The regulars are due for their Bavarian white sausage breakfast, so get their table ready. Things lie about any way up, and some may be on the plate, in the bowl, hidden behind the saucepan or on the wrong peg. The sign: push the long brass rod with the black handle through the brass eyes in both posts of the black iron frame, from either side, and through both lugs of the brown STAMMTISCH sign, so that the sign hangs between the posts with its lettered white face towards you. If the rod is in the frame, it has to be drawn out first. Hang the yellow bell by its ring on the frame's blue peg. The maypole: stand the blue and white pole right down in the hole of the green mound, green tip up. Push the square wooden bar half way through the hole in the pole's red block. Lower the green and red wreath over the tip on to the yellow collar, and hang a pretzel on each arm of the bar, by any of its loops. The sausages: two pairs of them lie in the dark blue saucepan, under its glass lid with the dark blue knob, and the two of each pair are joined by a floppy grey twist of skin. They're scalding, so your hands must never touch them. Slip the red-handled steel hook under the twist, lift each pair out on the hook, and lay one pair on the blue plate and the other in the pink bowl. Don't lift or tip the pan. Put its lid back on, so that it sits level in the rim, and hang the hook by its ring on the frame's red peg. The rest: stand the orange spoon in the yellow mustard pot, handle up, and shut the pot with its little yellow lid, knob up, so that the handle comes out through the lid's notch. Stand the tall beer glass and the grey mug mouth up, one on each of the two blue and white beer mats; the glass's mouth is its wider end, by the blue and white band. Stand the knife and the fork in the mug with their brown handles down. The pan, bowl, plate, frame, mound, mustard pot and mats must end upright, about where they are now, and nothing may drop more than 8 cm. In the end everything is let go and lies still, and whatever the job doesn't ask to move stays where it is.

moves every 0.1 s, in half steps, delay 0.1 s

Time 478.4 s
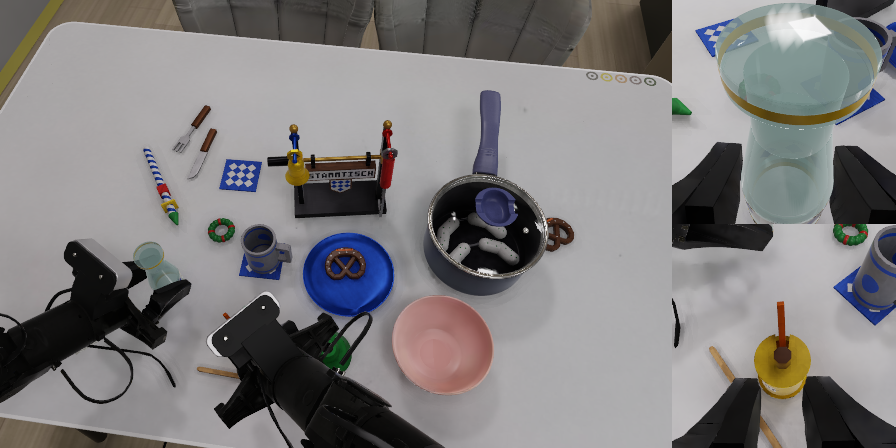C560 R474649295452573548573502569019 L442658321553551567578502437042

L507528491497502492490
L507528491497504494490
L509528491499504494490
L509524491497502494490
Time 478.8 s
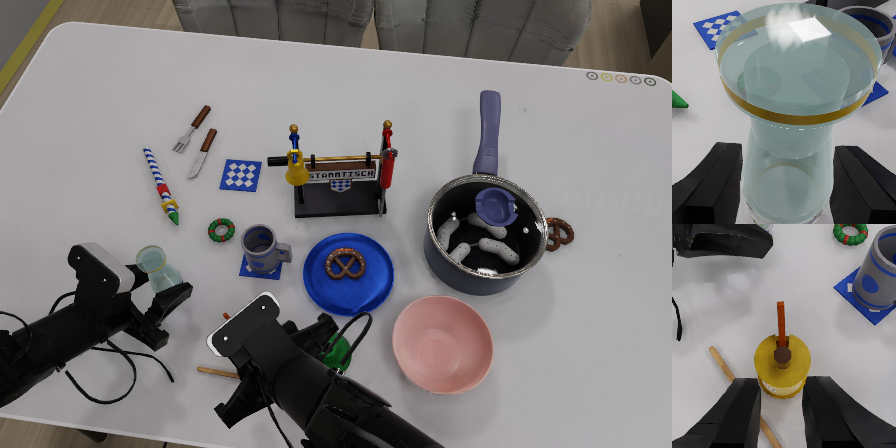C560 R474649295452573548573502569019 L442660321553552567578503437042

L507518491497502492490
L509514491497502492490
L511514490497504492490
L511514490497504492490
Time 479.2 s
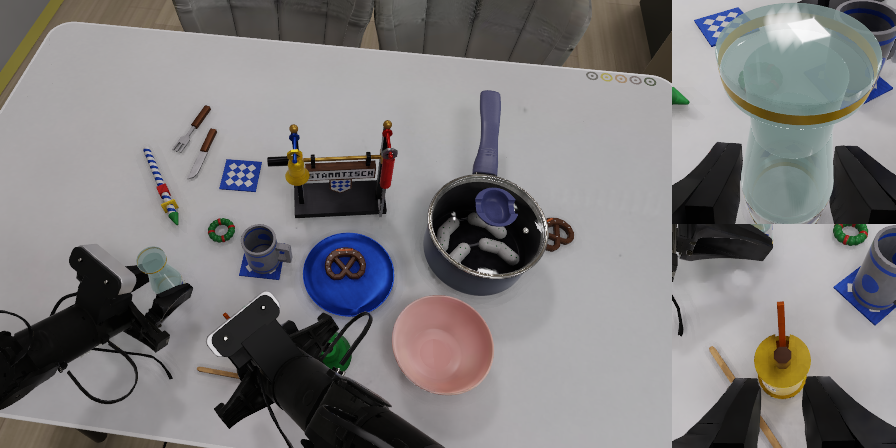C560 R474649295452573548573502569019 L442661321553552568578503437042

L510514488497504492490
L509510491499502494490
L505506493
L502502498
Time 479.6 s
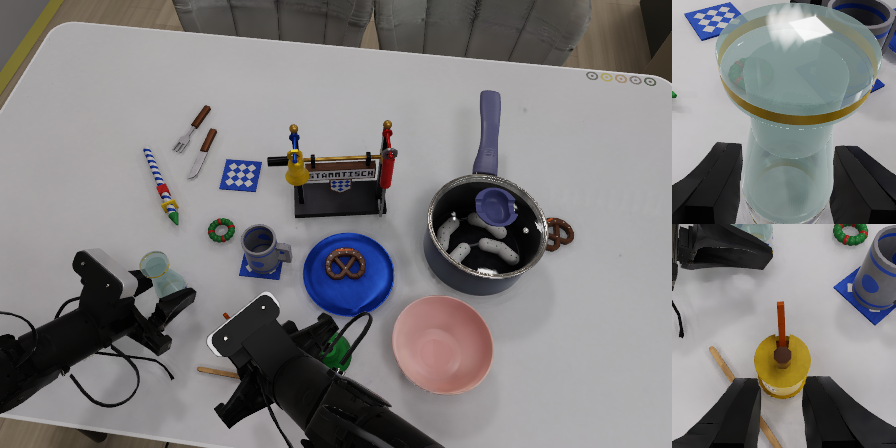C560 R474649295452573548573502569019 L443663320555551566577500436042

hold
hold
hold
L500510500
L500518498
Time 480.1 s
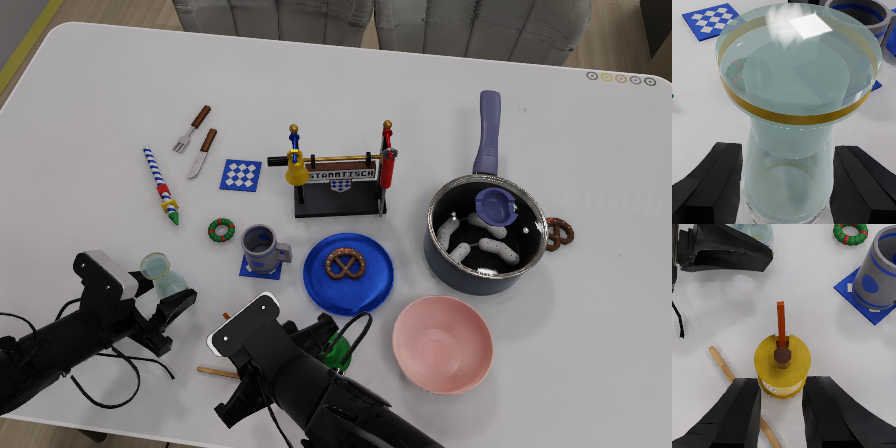C560 R474649295452573548573502569019 L443663320555550566577500436042

L500522498
L500518498
L500514498500502502490
L500514500
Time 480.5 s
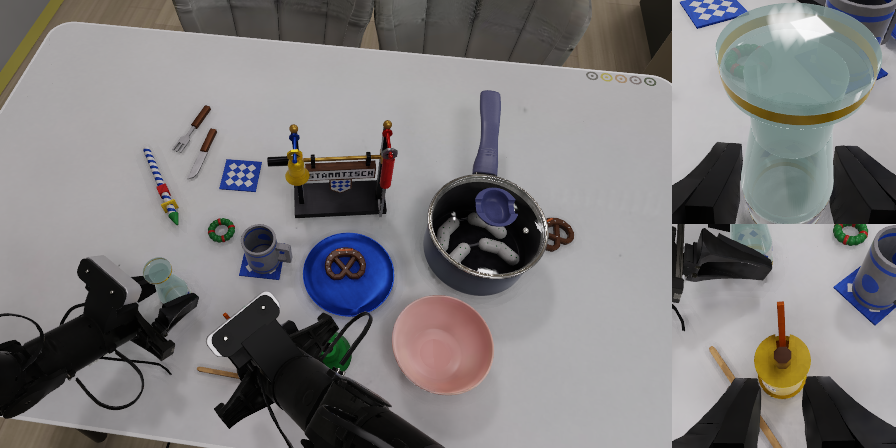C560 R474649295452573548573502569019 L443666320555551566577499437042

L500514502
L501510504
L501504504
L501498504
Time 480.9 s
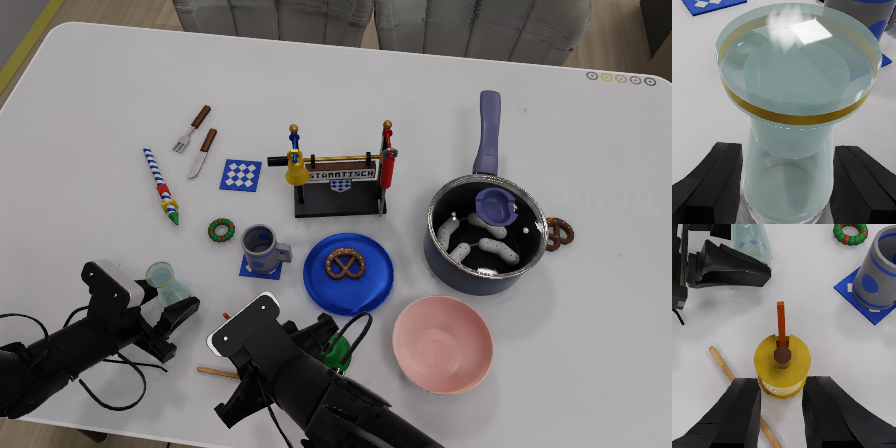C560 R474649295452573548573502569019 L443669319555552566577499436042

hold
hold
hold
hold
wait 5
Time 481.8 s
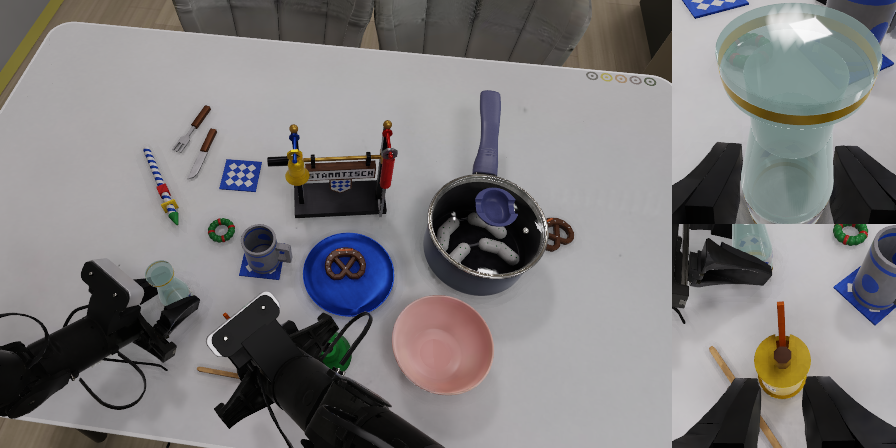C560 R474649295452573548573502569019 L443669320555551566577500436042

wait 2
L502500500502500500516
L502500500502500500516
L500500500500500500513
L500504498
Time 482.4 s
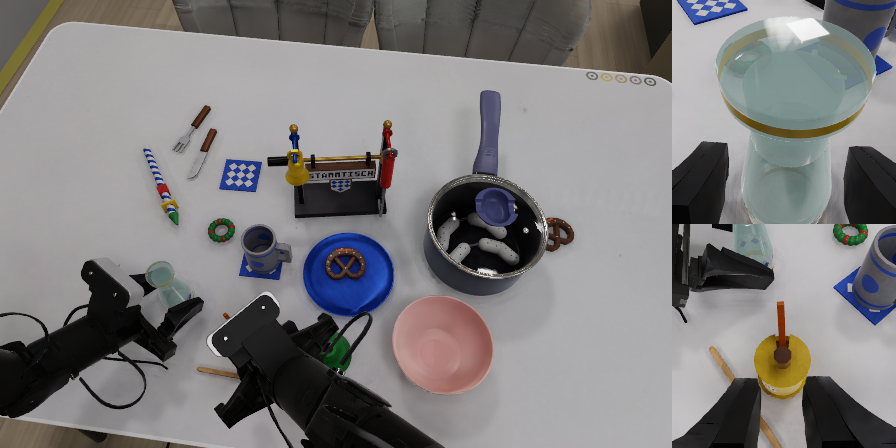C560 R474649295452573548573502569019 L443668320555550567577501436056

L498506498
L498506498
L500504498
L500504498
L487496484
L475486469
L463474453
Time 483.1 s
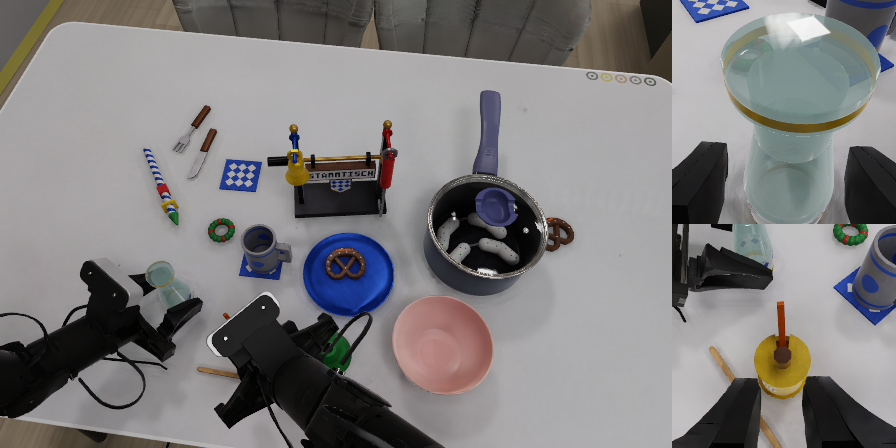C560 R474649295452573548573502569019 L442668320555550567577501436057

L459468439496500501500
R487486508505498505500 L456472450496498501500
R474472516509496509500 L454480462494496503500
R458462528516494516512 L440486478495490507500
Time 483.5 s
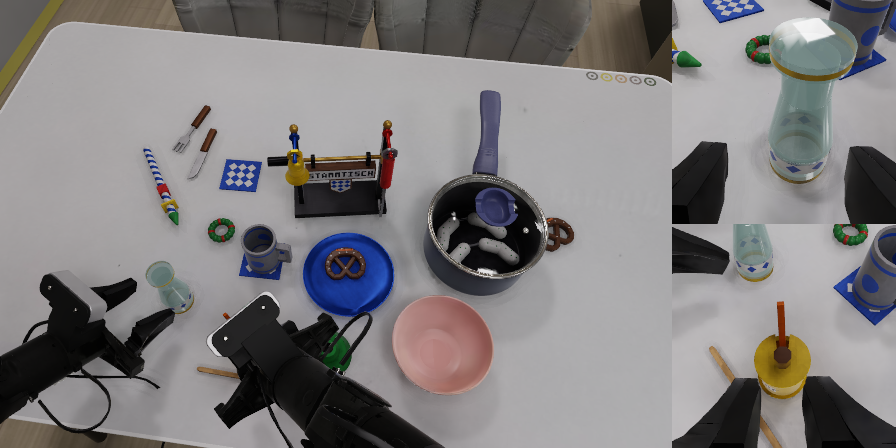C560 R473649295452573549573502569019 L434662313553550568578501438057

R443456541522492523512 L427488486497482508500
R447466536521492521506 L434494490497482507500
R441476539522492523519 L431498496497478508500
R436480548524492525519 L426502503497474508500
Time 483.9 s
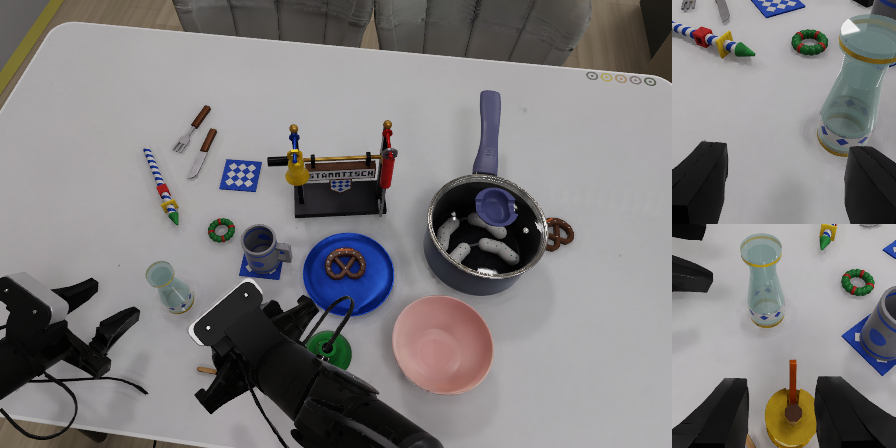C560 R466644300444564552569502572035 L423659312545552573584505445057

R437480550526494524508 L426502507499474510500
R441482549526496524513 L429502510499474510500
R444482545524496525513 L433500514501476510500
R449480538524494523506 L440498515501478510500
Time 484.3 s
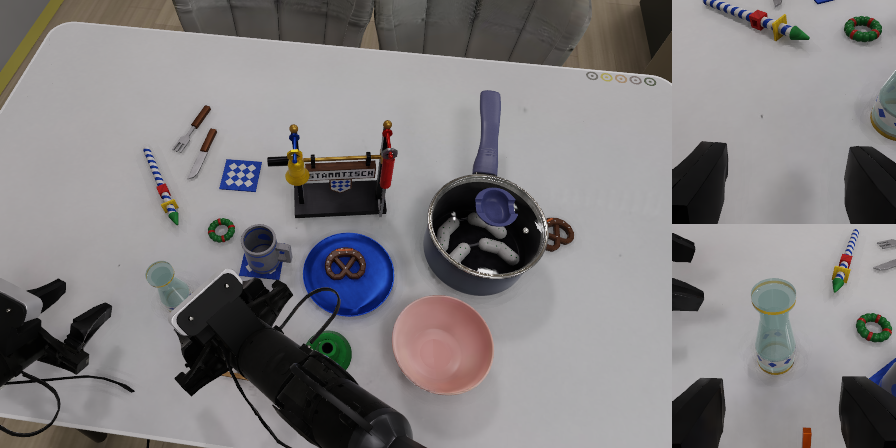C560 R457646306436553555566501575058 L413659313533554577589509456057

R460476530519496519500 L453498511501482508500
R465474525517496518500 L461500508501484506500
R469472523517496518500 L465498507501486504500
R473470520514496516500 L467498507501488504500
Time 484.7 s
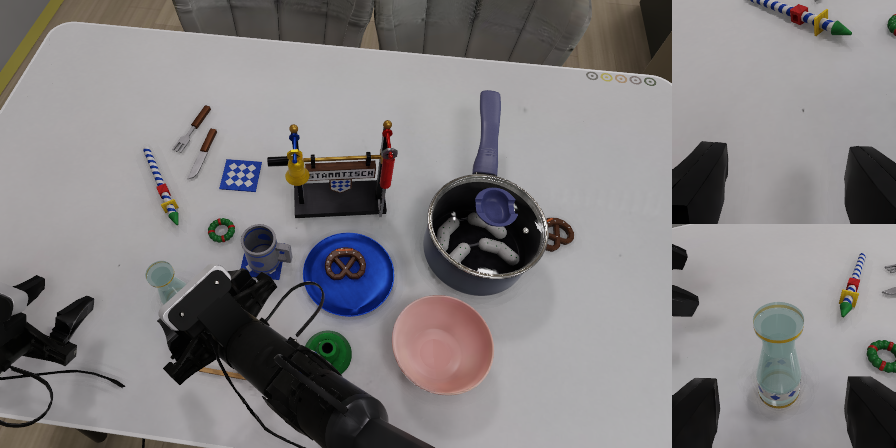C560 R452648309432546557564501576061 L406659315524555580592513464057

R474470518514496516500 L469498509501488504500
R476468518513498516500 L471498506501490504500
R482466515512500514500 L477500505501492504500
R482466515512500514500 L478500503500492502500
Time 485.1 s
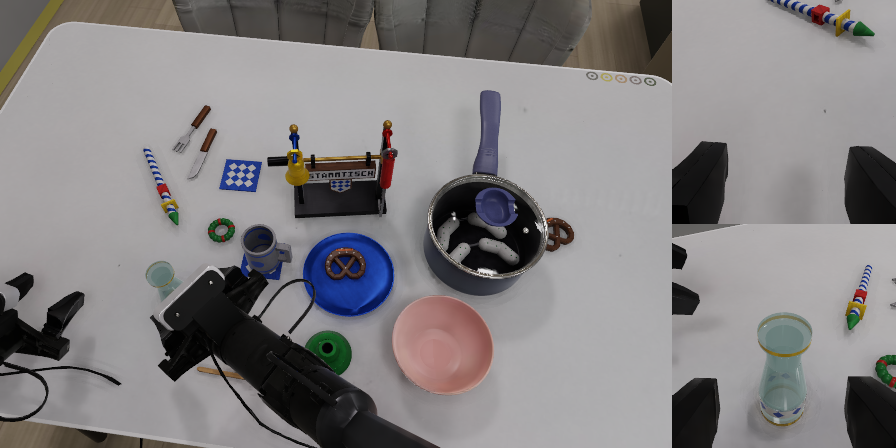C560 R449649311430542557563500578061 L403658316520554582593515467057

R480466515513498516500 L477500505500490502500
R482466515510498515500 L480500503500492502500
R485464510510498513500 L484502502498492502500
R489462510510500513500 L488502502
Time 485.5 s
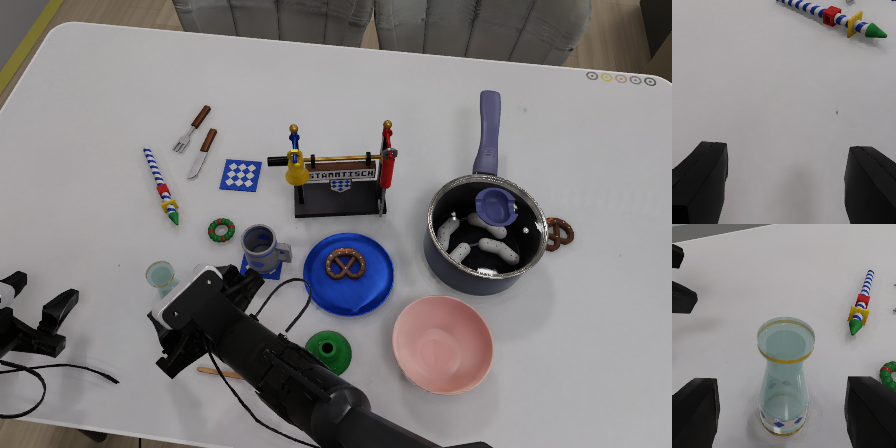C560 R447650312429540557563500578061 L401658316518554582594516470057

R491462509508500513500 L490502501
R493462507508500511500 L492500501
R493462507508500511500 L492500503
R495466507507500509500 L494500503
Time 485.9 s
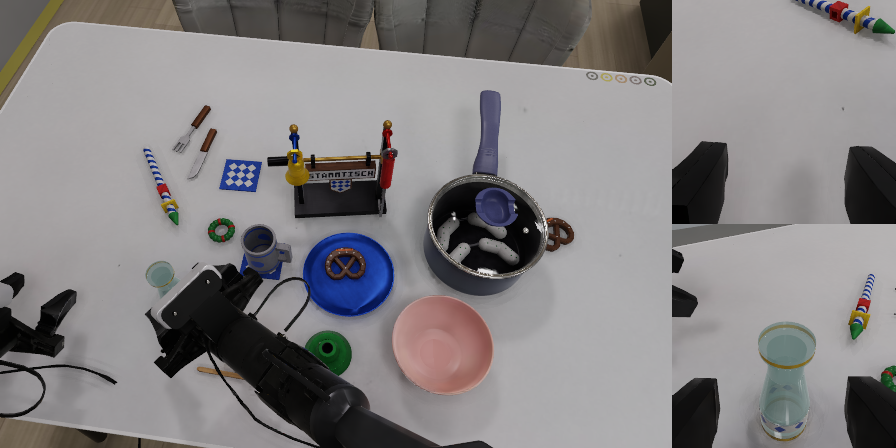C560 R447649312428538558562500578061 L400658316516555582594516471057

R497474505505500507500
R499482504
R500488502
R500492502
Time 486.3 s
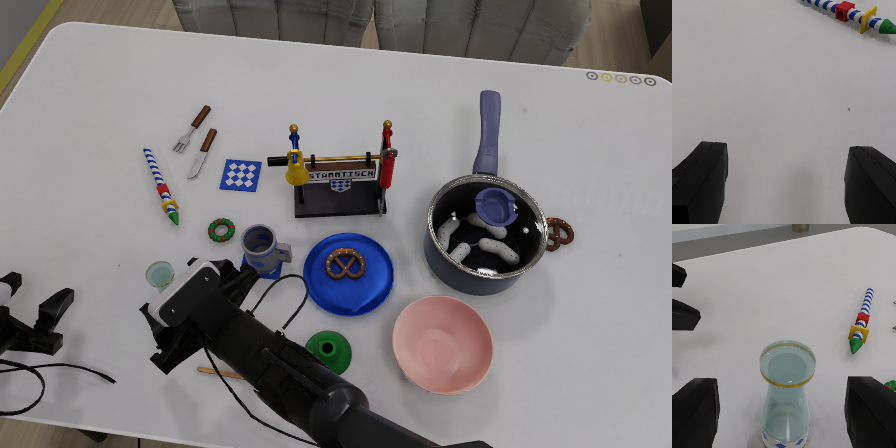C560 R446647313427535558562500578061 L399658317515555582595516473057

R502494502
R502496502
hold
hold
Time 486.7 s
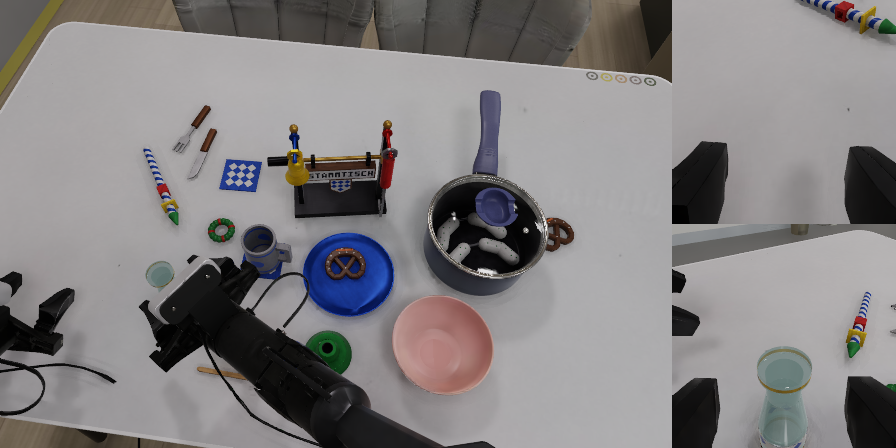C560 R446646313427534559563501578061 L399658317515555582595516472057

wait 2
R491510507
R484518516500500498500
R477522524
R477532522
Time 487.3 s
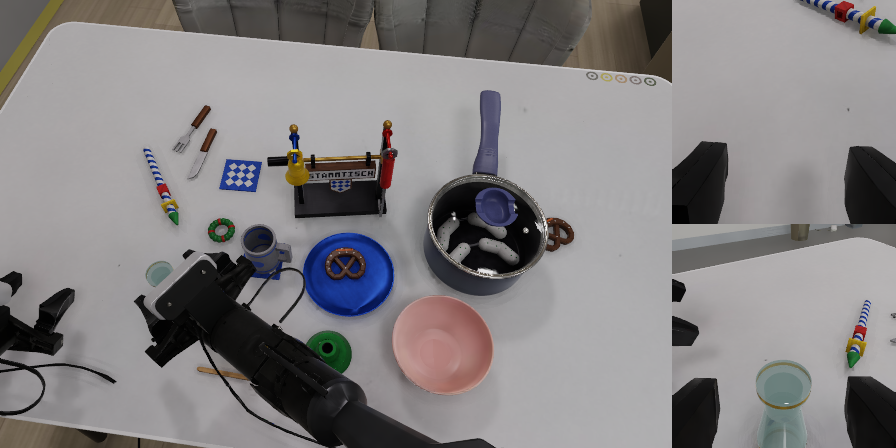C560 R444644315426532559562500578061 L399658317515555582595516472057

R480534517495502495500
R486532512495502495500
R487528510495500495500
R487526508495500495500
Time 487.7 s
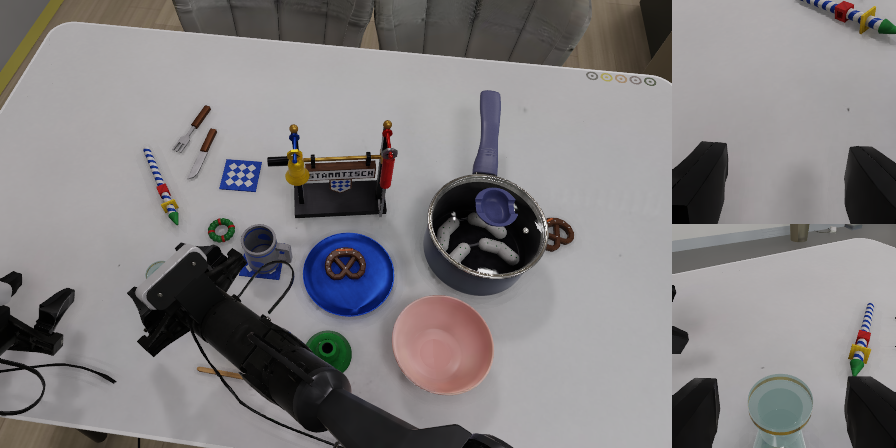C560 R441647318426532559563500578061 L399658317515555582595516472057

R487524508495500495500
R487522508
R488520504
R494520501
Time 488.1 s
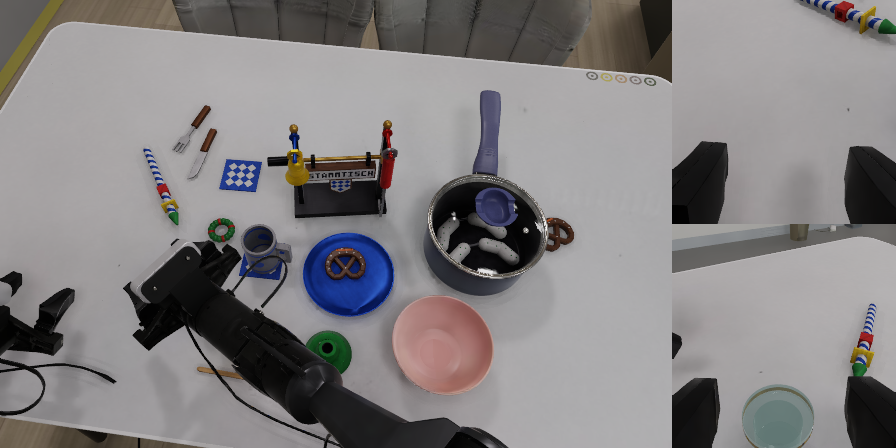C560 R439648320426532559563500578061 L399658317515555582595516472057

R498518498
R497518496
R499516496
R499516496497500496460
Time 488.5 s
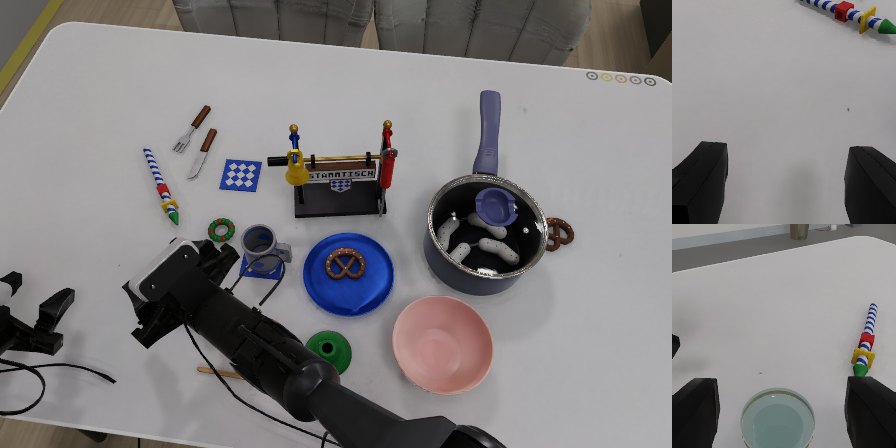C560 R439648321426533559563500578061 L399658317515555582595516472057

R499514496498500498460
R499510496498500498460
R500508498498500498466
R500508498500500498466
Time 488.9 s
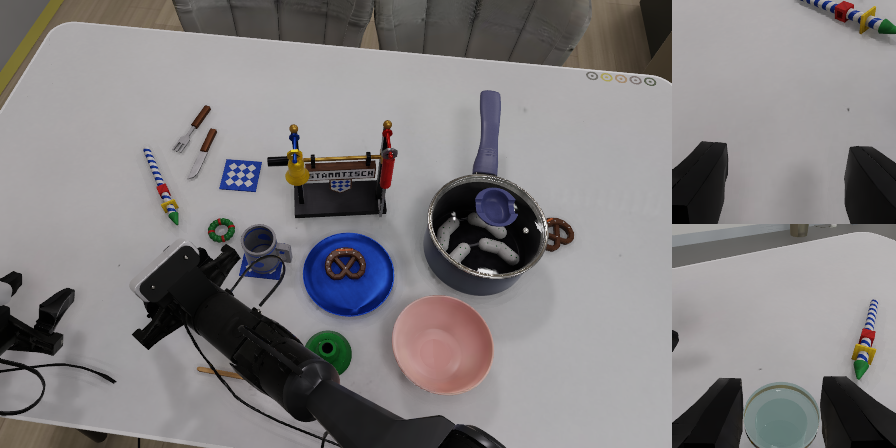C560 R439649321427534559563500578036 L399658317515555582595516472057

R500506500500500498466
R502506500
R502506500
R500506500
R500506500
R500504500
R502504500
R502504500
R500504500
hold
hold
R500504500
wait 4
R502490500 L510492501503500493500
R502476498 L518484501504500487500
R502466498 L535468503509500476500
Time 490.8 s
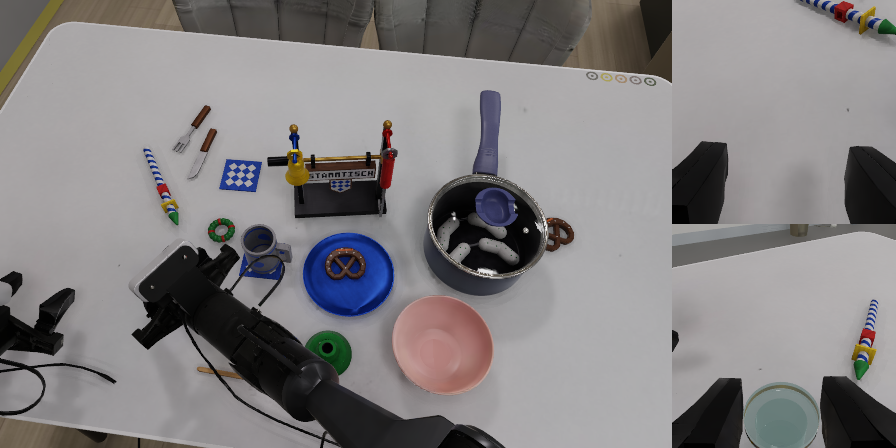C560 R439649321427534559563500578036 L400658317515554583595515473057

R501454496 L547454503512500470500
R504456497499502506490 L559442503513500462500
R506456501500504512490 L565438501512500456500
R510454502497506521490 L566434498511500452500
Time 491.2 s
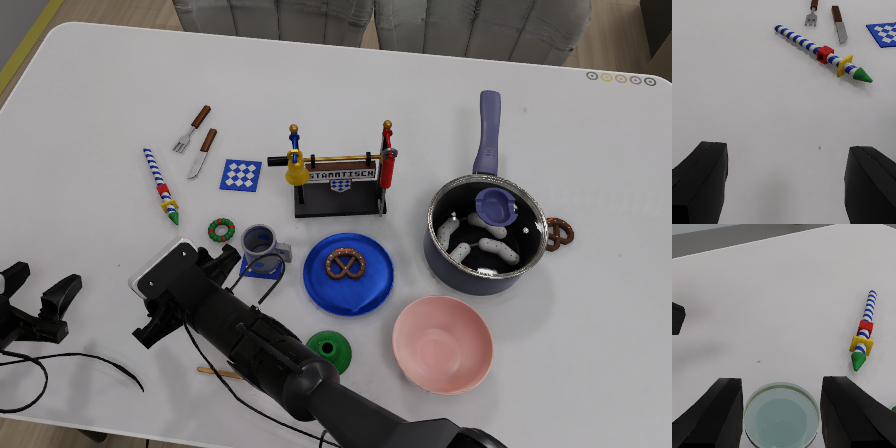C560 R439649320428538559564501577036 L406651319521546586597501475057

R515452504496510527490 L564430497513500452500
R521448503491514538490 L562428497513500452500
R527444506490518544490 L558426497511500452500
R534440509487520548490 L554426498509500450500
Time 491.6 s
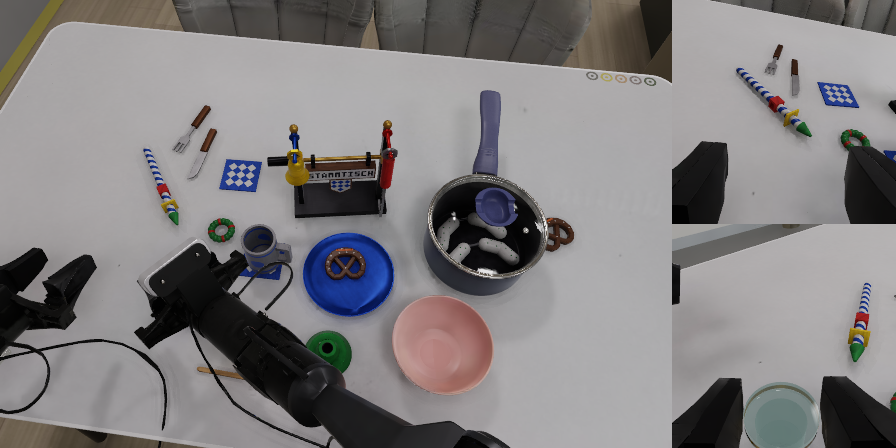C560 R442649320429535561568512573036 L416640319531534589595479475057

R534436511487522548490 L550426497509500448500
R535432515489522550490 L546426497509500448505
R533428517489522550490 L546424497509498450505
R533422519491522552490 L545426503507500452500
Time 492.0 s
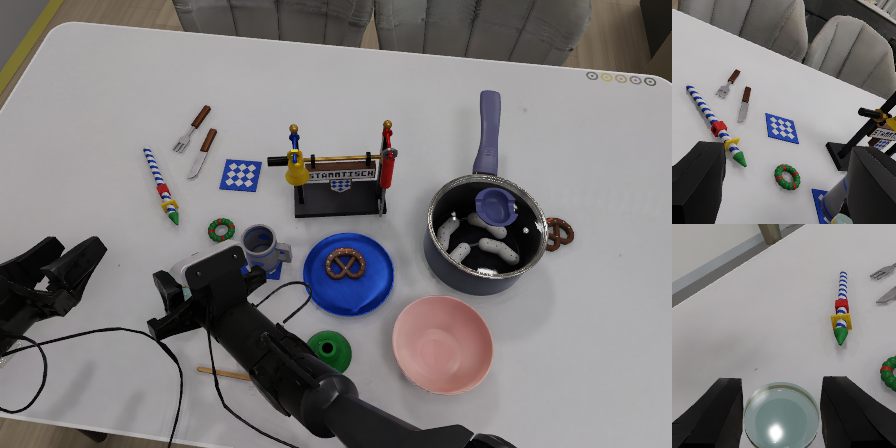C560 R448649320431530566572535560036 L424629319538522590586455474060

R533418519494522553490 L542430510507500452500
R533416521494522553490 L537438519506498459500
R534418523494522553490 L536444527507498463500
R534420525493522552490 L531454530506498471500
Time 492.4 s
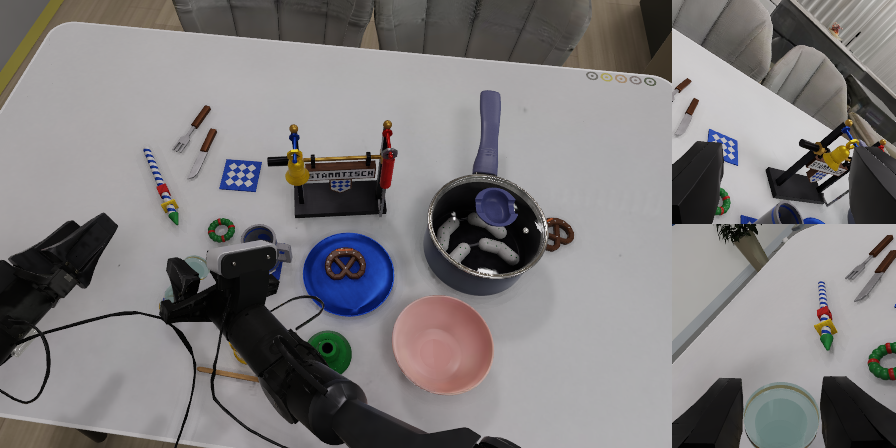C560 R453646323435524572570557544036 L432619321543510590572437472061

R534420527493520552490 L527464530505498477500
R535422529493520552490 L518478524504498483500
R535424531495518551490 L511486517502498490500
R535424531495518551490 L504490512
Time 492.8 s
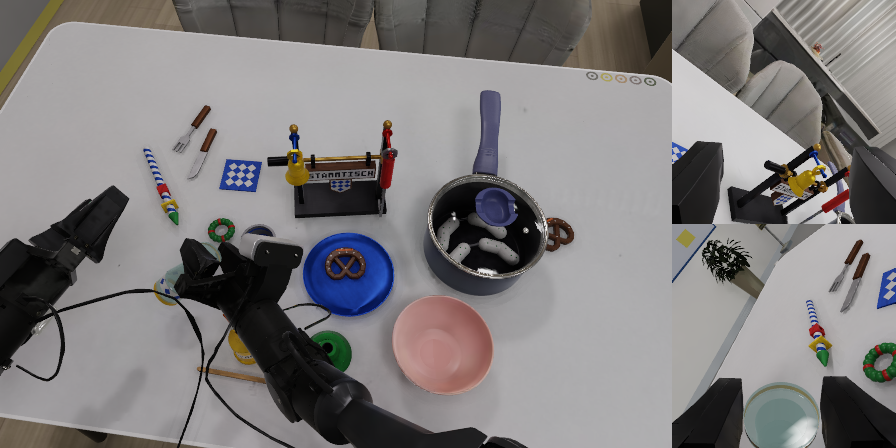C560 R458643326441519578560576526036 L437614325543503590564429472061

R535424531496518553490 L501490506
R535426531495516551490 L501492504
R535426533497516551490 L501492504
R533426534497516551490 L500492502
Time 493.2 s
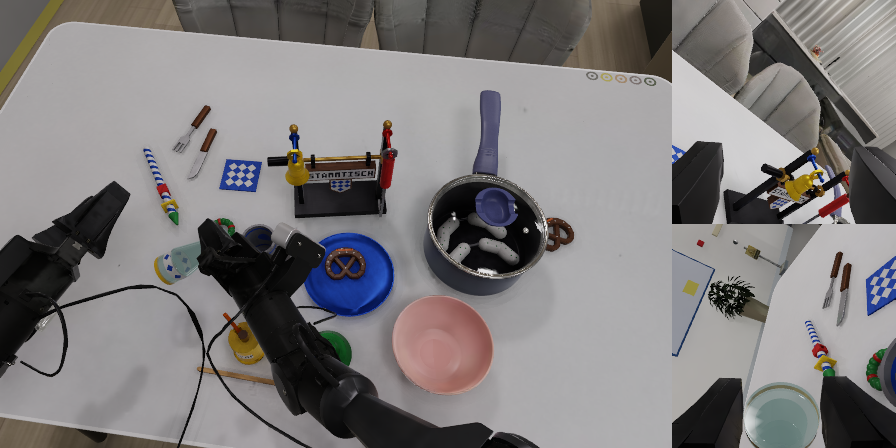C560 R463642331447516583542590510036 L437614325543502590563428472061

R531426534497516551490 L500492502
R530424536497516551490 L500494502
R528426536497514551490 L500496502
R524426537500514553490
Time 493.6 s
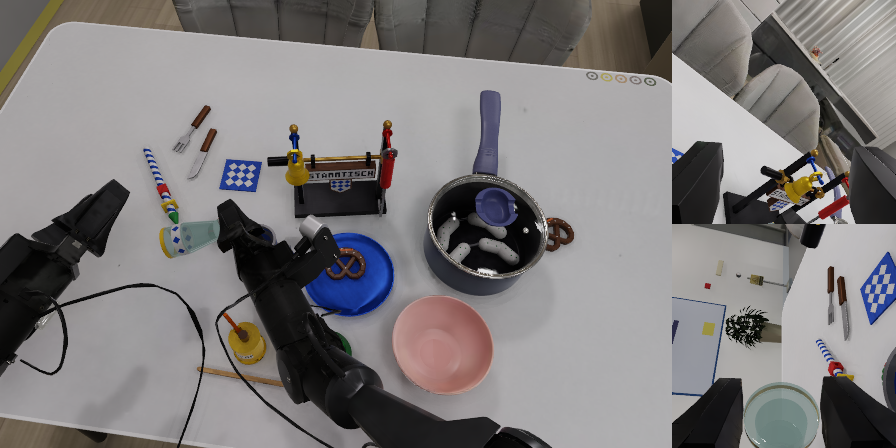C560 R468640335453513587520598496036 L437614326542502591564428472061

R517430536497512551490
R509430533497510551490 L502496500
R503430532499508551490 L502496500
R494432525499504551490
